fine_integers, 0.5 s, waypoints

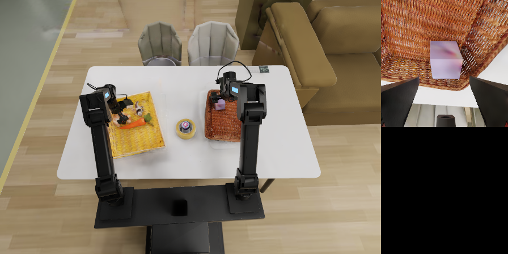R 520 -246 119, 41 5 -91, -12 99 0, 74. L 480 353 24, 0 0 -100, 82 57 0, 90. Camera -145 -32 1052, 47 -2 -88, -5 -100 0
52031,-24564,11911,-1609,27156,319,7413,48012,35311,2410,-14641,-27787,-67,8974

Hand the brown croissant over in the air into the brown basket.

51545,-23421,12492,-1867,27191,796,6802,48012,35324,2420,-14637,-27790,-69,4848
